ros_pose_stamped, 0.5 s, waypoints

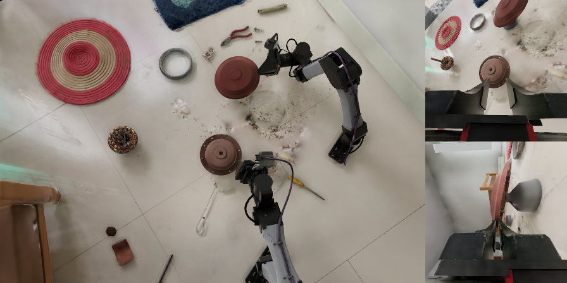R 473 -313 103, 72 70 2, -1 4 -100, 7. L 304 55 198, 69 -57 -44, -72 -60 -34, 43. Camera 298 264 1391, 12 -17 -98, -81 -59 0
right_pose: {position: {x: 0.4734, y: -0.3131, z: 0.1033}, orientation: {x: -0.641, y: 0.284, z: -0.266, w: 0.662}}
right_gripper: {position: 0.0066}
left_pose: {position: {x: 0.3041, y: 0.0554, z: 0.1976}, orientation: {x: 0.728, y: -0.438, z: 0.522, w: 0.079}}
left_gripper: {position: 0.0429}

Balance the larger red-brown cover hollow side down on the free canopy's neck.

right_pose: {position: {x: 0.4720, y: -0.3164, z: 0.0998}, orientation: {x: -0.639, y: 0.278, z: -0.277, w: 0.662}}
right_gripper: {position: 0.0000}
left_pose: {position: {x: 0.3038, y: 0.0553, z: 0.1968}, orientation: {x: 0.726, y: -0.442, z: 0.521, w: 0.076}}
left_gripper: {position: 0.0435}
